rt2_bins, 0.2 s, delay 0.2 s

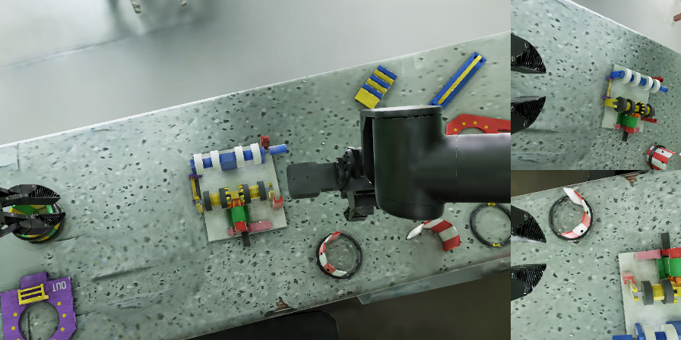R 331 -221 170, 1 -1 -100, 100 -8 1, 24. L 401 301 212, 14 -56 -82, -97 -25 0, 26. Camera 148 -13 1018, 31 -5 -95, -17 -99 0

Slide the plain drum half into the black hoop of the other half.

0 123 117 128 127 127 133 195 128 128 128 128 128 128 189
